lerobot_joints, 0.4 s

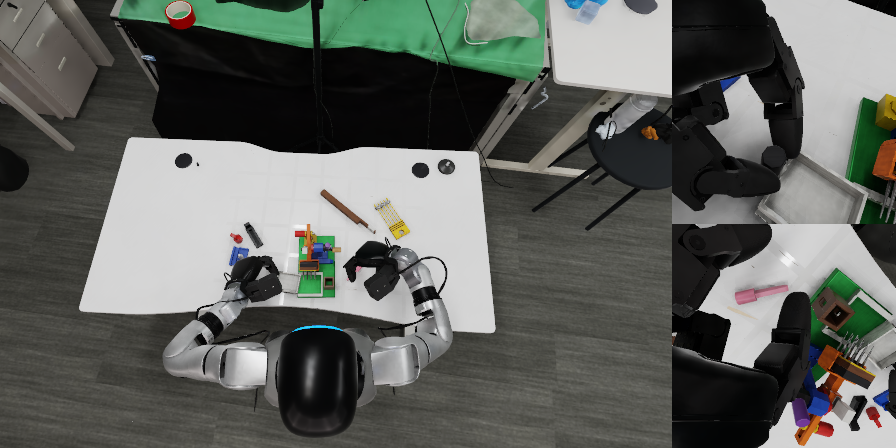R joints -17 -42 21 10 -14 -35 46, 208 -103 92, -47 17 -87, 41 91 -4, 38, tips 3 62 135, 1 109 130, -42 45 65. L joints -6 59 -47 -9 -6 17 19, 233 146 45, -8 -46 -88, -99 14 2, 15, tips 16 -74 124, 14 -95 129, -36 -43 61. Camera -3 -33 1091, 36 0 -93, -2 -100 0
{"right_j1.pos": -16.7, "right_j2.pos": -41.7, "right_j3.pos": 20.7, "right_j4.pos": 9.6, "right_j5.pos": -13.6, "right_j6.pos": -35.0, "right_j7.pos": 46.1, "right_grip.pos": 38, "right_thumb_x.pos": 2.8, "right_thumb_y.pos": 61.7, "right_thumb_z.pos": 134.5, "right_index_x.pos": 0.7, "right_index_y.pos": 108.8, "right_index_z.pos": 129.5, "right_middle_x.pos": -42.4, "right_middle_y.pos": 45.3, "right_middle_z.pos": 64.6, "left_j1.pos": -6.3, "left_j2.pos": 58.6, "left_j3.pos": -47.2, "left_j4.pos": -8.7, "left_j5.pos": -6.3, "left_j6.pos": 17.0, "left_j7.pos": 19.0, "left_grip.pos": 15, "left_thumb_x.pos": 15.6, "left_thumb_y.pos": -74.1, "left_thumb_z.pos": 124.3, "left_index_x.pos": 13.9, "left_index_y.pos": -95.0, "left_index_z.pos": 129.5, "left_middle_x.pos": -36.3, "left_middle_y.pos": -42.7, "left_middle_z.pos": 60.5}

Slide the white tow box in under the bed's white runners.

{"right_j1.pos": -16.7, "right_j2.pos": -41.7, "right_j3.pos": 20.7, "right_j4.pos": 9.6, "right_j5.pos": -13.6, "right_j6.pos": -35.0, "right_j7.pos": 46.1, "right_grip.pos": 44, "right_thumb_x.pos": 2.9, "right_thumb_y.pos": 62.3, "right_thumb_z.pos": 134.4, "right_index_x.pos": 0.7, "right_index_y.pos": 108.7, "right_index_z.pos": 129.5, "right_middle_x.pos": -42.4, "right_middle_y.pos": 45.3, "right_middle_z.pos": 64.5, "left_j1.pos": -1.9, "left_j2.pos": 57.4, "left_j3.pos": -45.6, "left_j4.pos": -15.9, "left_j5.pos": -8.1, "left_j6.pos": 25.7, "left_j7.pos": 25.9, "left_grip.pos": 0, "left_thumb_x.pos": 15.6, "left_thumb_y.pos": -74.1, "left_thumb_z.pos": 124.3, "left_index_x.pos": 13.9, "left_index_y.pos": -95.2, "left_index_z.pos": 129.5, "left_middle_x.pos": -36.3, "left_middle_y.pos": -42.7, "left_middle_z.pos": 60.5}
